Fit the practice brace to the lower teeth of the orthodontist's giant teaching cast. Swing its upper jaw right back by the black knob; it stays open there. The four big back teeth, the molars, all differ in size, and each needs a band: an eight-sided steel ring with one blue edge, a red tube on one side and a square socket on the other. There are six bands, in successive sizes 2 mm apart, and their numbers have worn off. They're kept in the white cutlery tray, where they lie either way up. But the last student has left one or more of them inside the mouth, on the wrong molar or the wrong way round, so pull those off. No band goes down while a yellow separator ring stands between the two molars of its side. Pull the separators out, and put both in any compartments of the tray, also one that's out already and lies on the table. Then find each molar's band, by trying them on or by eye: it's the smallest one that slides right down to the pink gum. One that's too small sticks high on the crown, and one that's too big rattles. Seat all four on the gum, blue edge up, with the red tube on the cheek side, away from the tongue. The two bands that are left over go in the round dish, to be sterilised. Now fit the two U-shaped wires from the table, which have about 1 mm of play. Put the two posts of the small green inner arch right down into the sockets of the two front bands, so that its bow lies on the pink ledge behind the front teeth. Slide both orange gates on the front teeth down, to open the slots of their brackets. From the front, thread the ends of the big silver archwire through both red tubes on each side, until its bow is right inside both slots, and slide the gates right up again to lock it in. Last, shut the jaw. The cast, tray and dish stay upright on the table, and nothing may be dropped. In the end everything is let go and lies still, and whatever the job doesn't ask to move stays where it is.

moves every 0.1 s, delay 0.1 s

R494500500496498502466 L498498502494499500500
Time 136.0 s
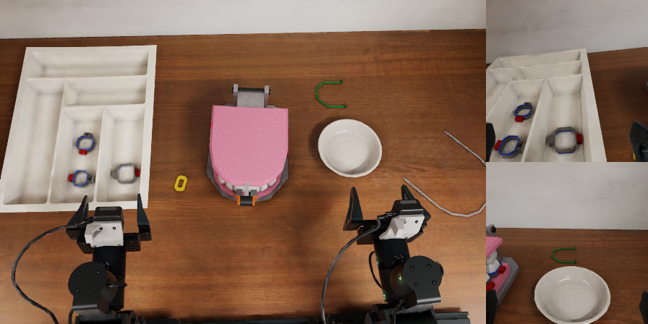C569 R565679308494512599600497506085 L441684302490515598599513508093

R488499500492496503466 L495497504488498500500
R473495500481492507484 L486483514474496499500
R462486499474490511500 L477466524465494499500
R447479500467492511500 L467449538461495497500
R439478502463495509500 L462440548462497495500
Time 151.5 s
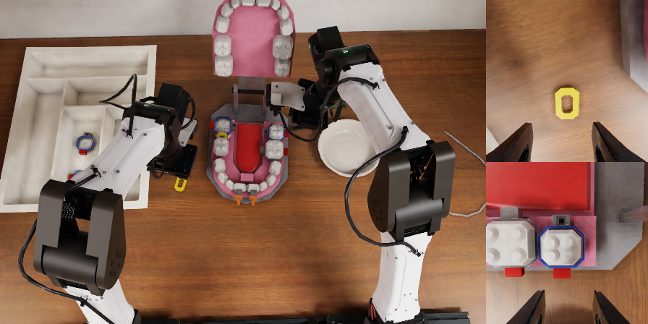C569 R526703350467594503503498600033 L466715324502600502597499476042

R501508496498499503500 L502508492
R502508496498499503500 L502507492
R502506496498499503500 L502507492
R501503498 L502507492
L501506494
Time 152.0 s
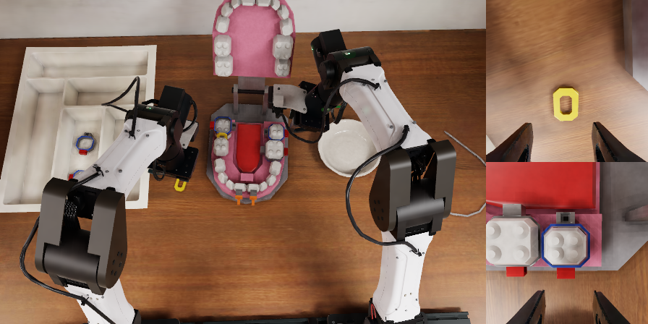C569 R526705349465594501502500600033 L466716323501600501597499476042

L500504496
L500502498
hold
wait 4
R499506498 L499506498
R498512496500499499500 L499513496
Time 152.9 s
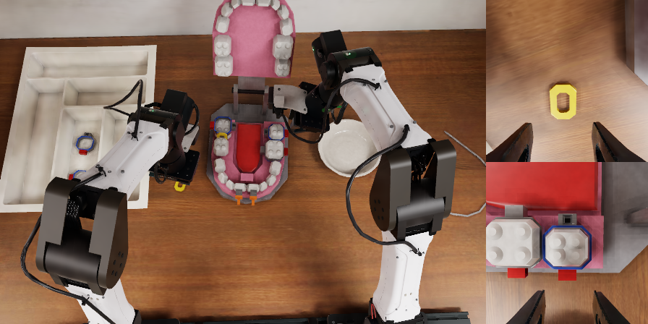C569 R526705349464593501502500600033 L466717322501600500597500476042

R498517495 L498519494
R498519496 L498522494
R498519499 L499522497
R498519499 L499520500
R498512500 L499512501
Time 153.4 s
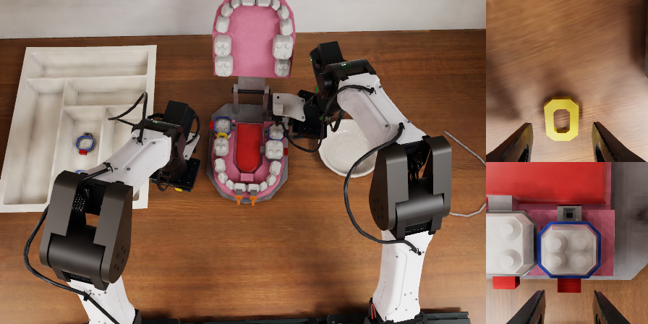C569 R526714349464593501502500600033 L466727321501600500597500476042

R499505499 L499504500
L499502500
L499502500
L499502500
L499502500
L499502500
L499502500
L499502500
L499502500
L499502500
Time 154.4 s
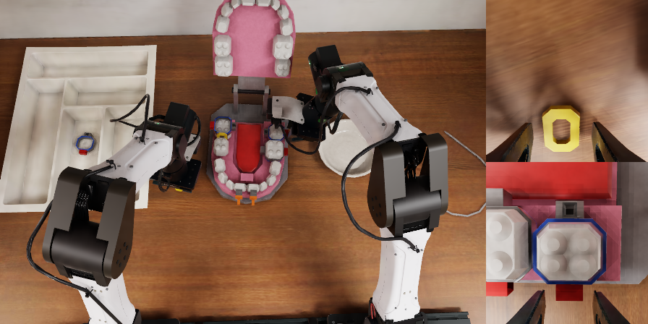C569 R526715349465594500501501600033 L466727321500600500597500476042

L499502500
L499502500
L499502500
L499502500
R500498501501500500475 L499502500500501500472
R500499500501500500475 L499502500500501500472
R500498500501500500490 L499502498499501499487
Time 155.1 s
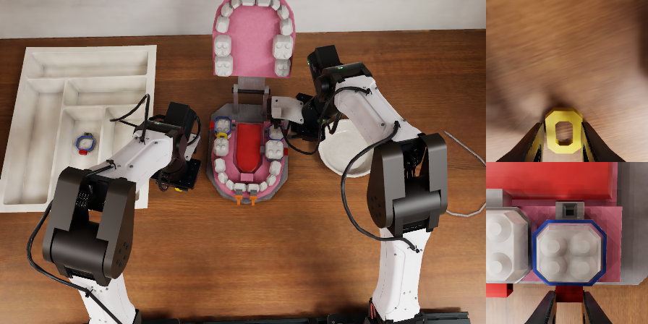C569 R526715349465594500501500600016 L466727321499600501597501476023

R500499500501500500492 L500502498499500499491
R500499500501500500492 L500502498499500499491
R500499500500500500492 L500502497499501499491
R500492503502501501490 L501496503501500499490
R501486507504501501490 L501490508503500498490
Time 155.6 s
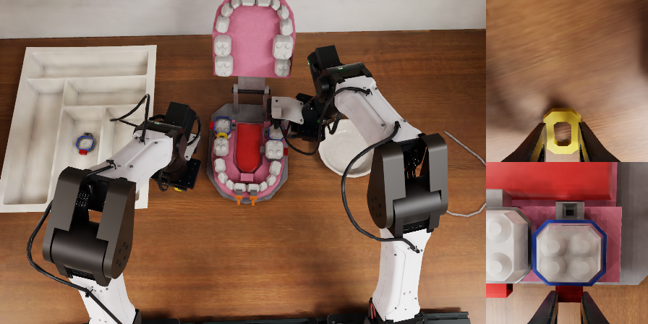C569 R526715349465594501501500600016 L466727321499600501597501476023

R500471509505501501490 L502474510504500498490
R500456511507501502490 L503458512505500498490
R502435509506500502490 L497436519506498498490
R504419505506500502490 L491418529508496498490
R523435489505498501490 L470429548509490498490
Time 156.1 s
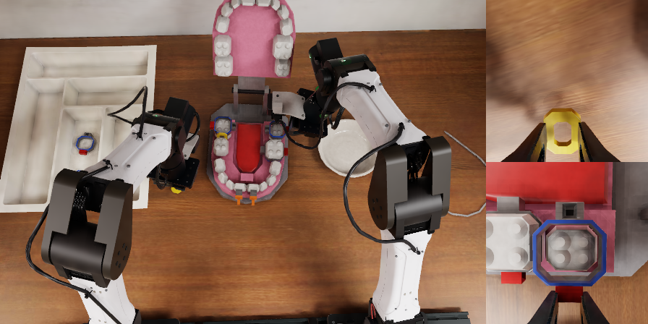C569 R526704348466594498501502600016 L464717320498600493597500477023

R541460474504495500490 L453451560509486498490
R557486459501495499490 L440474563506485499490
R563504452498494499490 L438490558502487500490
R561509450499494500490 L447500551504491500490
R559508453502495501490 L456503546507493500490
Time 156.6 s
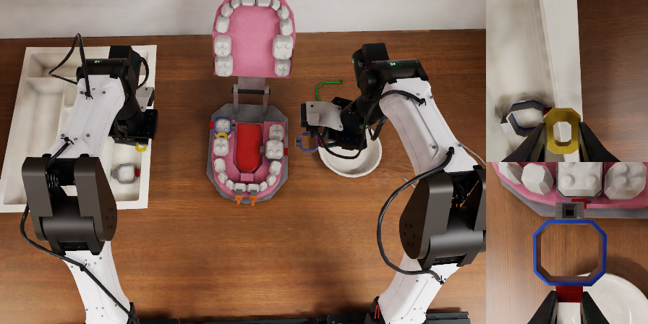C569 R547699330467594494499506600016 L441710342500600496600500498023

R558506455504497501490 L473510531506497500490
R557506455505499501490 L486517522505499500490
R556508455506501501490 L494520515505500500490
R555511456506503501490 L498522509504500500490
R542517466505502501490 L500521502
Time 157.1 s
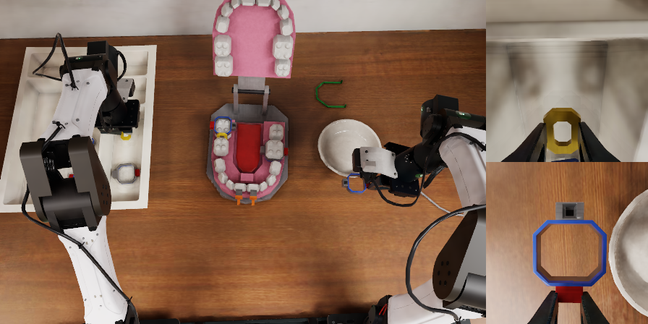C569 R572705310465594498505504600016 L433721350500600501600500502023

R530524476505501501490 L501518500
R515528488503499501490 L500508501
R507528494 L500499503
R502526498 L500497503
R501527496498499503490 L500497503
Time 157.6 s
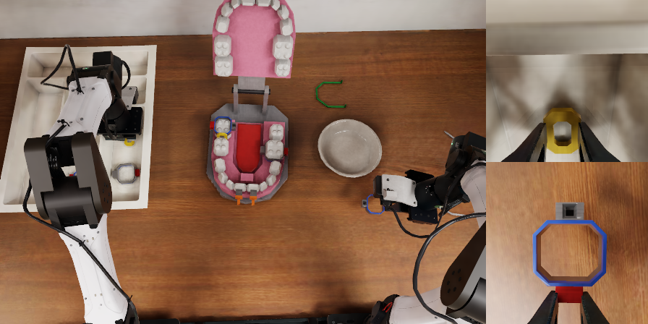C569 R579716305466594504506498600016 L433726350500600500600500502023

R501524496498500503490 L500497503
R501520497 L500497503
R500516497 L500497503
R500515497 L500497503
R500510498 L500497503
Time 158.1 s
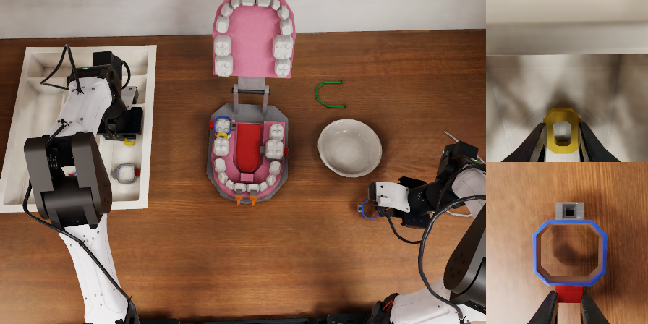C569 R579724305466594504505498600016 L433726350500600500600500502023

R500506498498501502490 L500497503
R501503499 L499497503
R501502499 L500497503
R501502499 L500497503
R501502499 L500497503
R501502499 L500497503
L500497503
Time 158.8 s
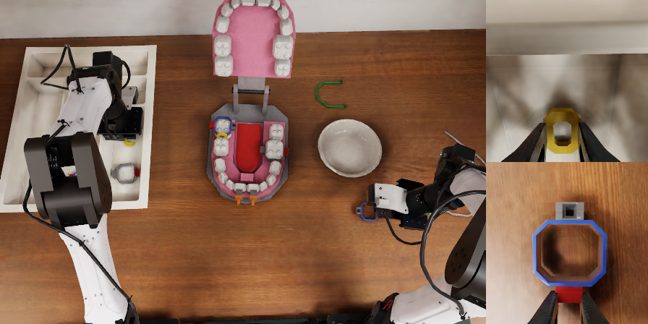C569 R579726304465594502506500600016 L433726350500600500600500502023

L500497503
R500499502 L500497503
R500499502 L500497503
R500499502 L500497503
R500499502 L500497503
R500499502 L500497503
R500499502501500500527 L500497503502500500520
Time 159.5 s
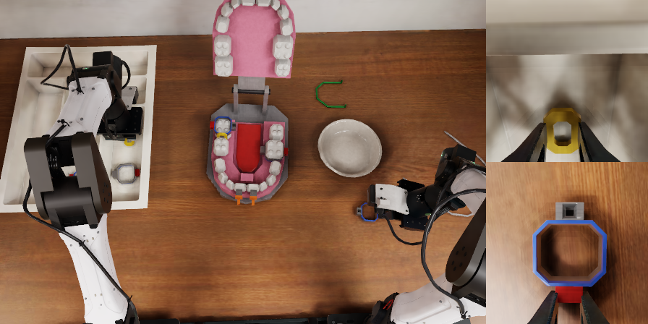C569 R579726304465594502506500600016 L433726350500600500600500502023

R501499502501500500527 L500497503502500500520
R501499501501500500518 L498497502501500501512
L497498501
L497498501
L497498501
R504495505502499499500 L496491505503500502500
R507490509504499498500 L496484509505500502500
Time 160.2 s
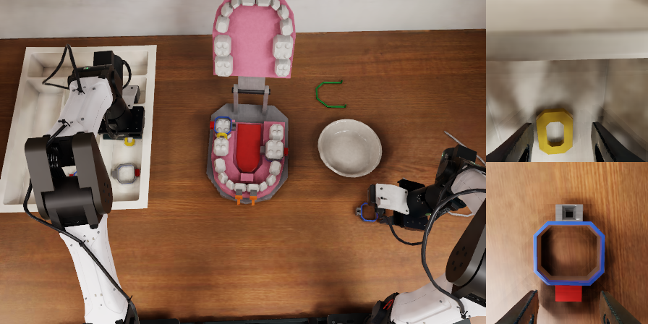C569 R579726304464593503506499600041 L434726350502600501600498502041

R508477511505499497500 L496468511506500502500
R507465509504500497500 L496452513507500502500
R503454505500507497500 L491438506506490502500
R501449503497514497500 L486430499506480501500
R496465500489528495500 L478439487506463501514
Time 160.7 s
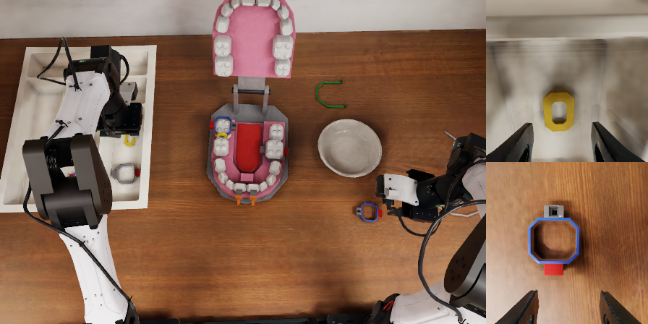C569 R581713307465594505510498600041 L433718347501600496600499507041

R494481500484540494500 L471451482508449502514
R491494497480550493490 L469465473506441502507
R491498496478555492490 L470476467503437502500
R491499496479558491495 L471480467503436502500
R492501495480560490500 L471480467504435502500
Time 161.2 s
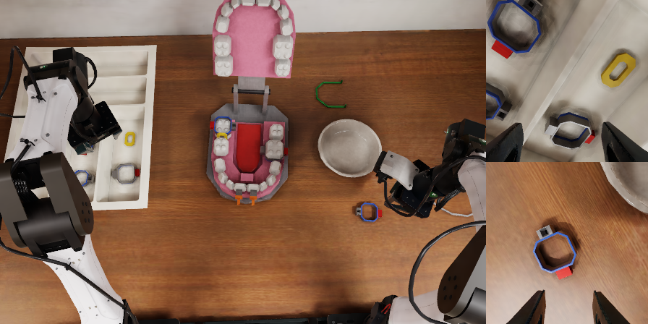C569 R577709309473596500559516579032 L421710336500600497574502567055

R493502494482562489500 L471483469505436503500
R493504493484563489500 L471489470506437503500
R493506493486563488500 L477502478505452503500
R493506493487563488500 L483512486504466502500
R493506493489563487500 L490513493503480502500
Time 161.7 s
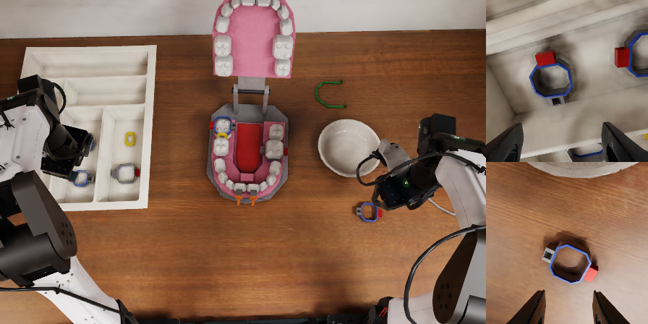C569 R574711309483598495597518517032 L410714325498600498517502599055

R494506493491564487500 L493510496502488501500
R494506493494564486500 L495502499502493501500
R495505493496564486500 L496497500502495501500
R495504494498565486500 L498496500501496501500
R496504494499565486500 L498495500501497501500
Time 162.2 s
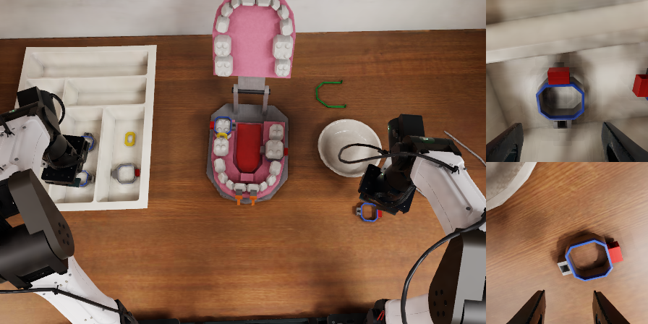C569 R571714308493600494584503446032 L409717324498600499509501600055

R496505495501565486500 L498495500501497501500
R497506495503564486500 L498494500501497501500
R498506494504561486500 L498495501
R499506493505559487500 L498495501
R501505494505547488500 L498495501
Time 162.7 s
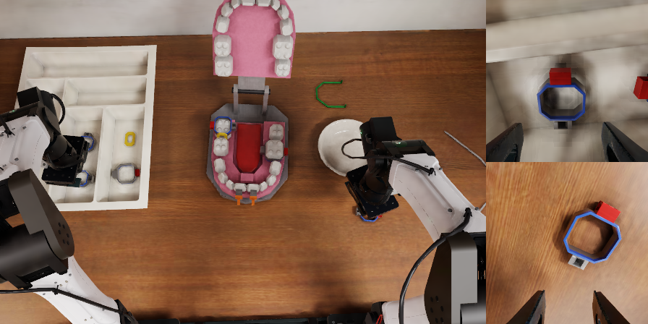C569 R567716307503600498526497404032 L408717324497600499507501600055

R503504494504537490500 L499495501
R505503495503524492500 L499495501
R506503494501514493500 L499495502
R506503494500507494500 L499495502
R506503494500504494500 L499496502
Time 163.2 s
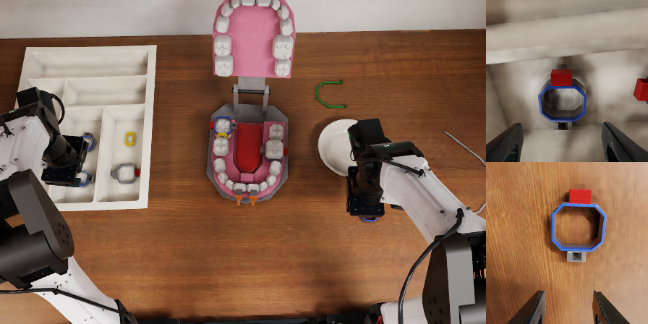C569 R567716306507600499496500400032 L408717324497600499506501600055

R506503494500502495500 L499497502
R505503494499501495500 L500498501
R504502496500501496500
R503500498
R502500498
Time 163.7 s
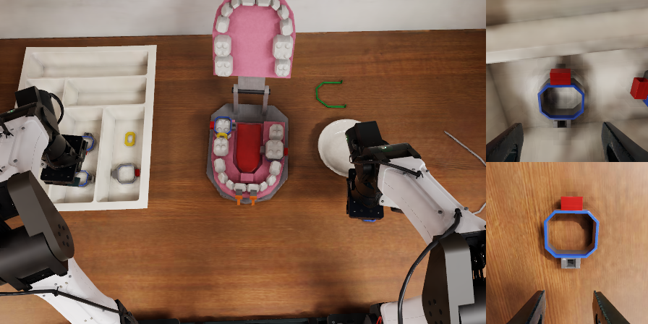C569 R568717305511599498494499400032 L408716324497600500506500600055

hold
hold
hold
hold
hold
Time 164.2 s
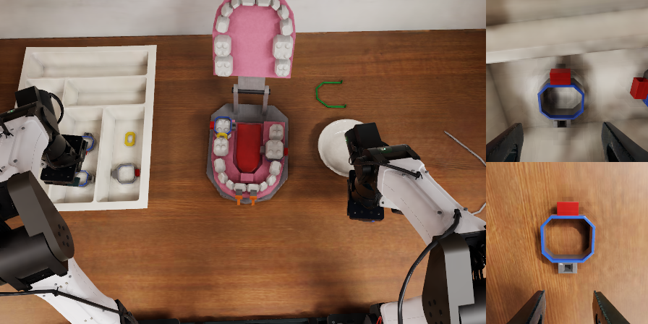C569 R568717305512599499494499400032 L408716324497600500506500600055

hold
hold
hold
R500506499 L498505499
R499512498 L497511497
R499519497 L497519495
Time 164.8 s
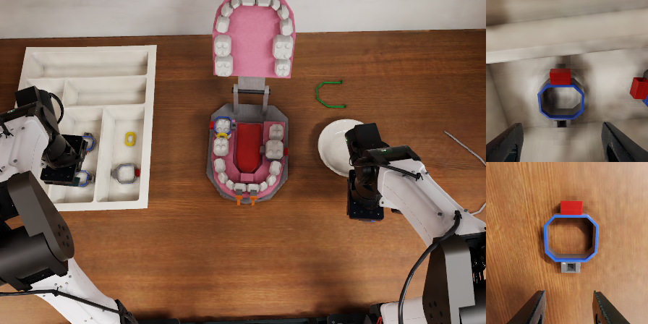C569 R568718305512599501494501400032 L407716325496600502506498600055

R500523496 L499527491
R500525496496500500500 L501530490496500498500
R500526496495500500500 L501531491495500498500
R500518497495501500500 L502528491495500498500
R501511496496501500500 L504526488494500497500
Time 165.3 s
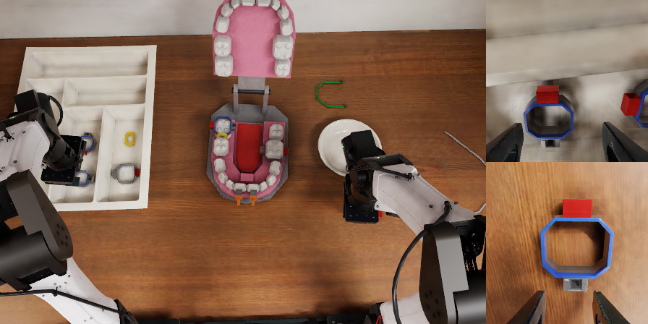C569 R568725306511599502494502400032 L406720326494600506505495600055

R500507496497500500500 L504523487493500497500
R500506496497500500500 L504521488494501497500
R500506496497500500500 L504521489494501497500
R500506497497500500500 L504521489494500497500
R500505497 L503517490495501498500
